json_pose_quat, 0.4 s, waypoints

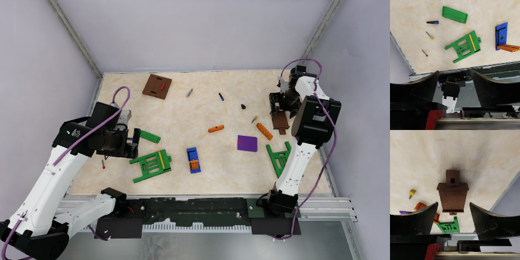R 421 -418 40, 15 -1 -99, 0 -100 1, 85. L 168 255 205, 39 -5 -92, -14 -99 0, 87. Camera -108 -19 862, 48 3 -88, 0 -100 -3
{"right": {"position": [0.421, -0.418, 0.040], "rotation": [0.003, 0.997, 0.001, 0.077], "gripper": 0.085}, "left": {"position": [0.168, 0.255, 0.205], "rotation": [0.013, 0.977, -0.067, 0.202], "gripper": 0.087}}

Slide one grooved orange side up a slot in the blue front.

{"right": {"position": [0.418, -0.417, 0.058], "rotation": [0.004, 0.997, 0.002, 0.079], "gripper": 0.086}, "left": {"rotation": [0.013, 0.977, -0.067, 0.201]}}
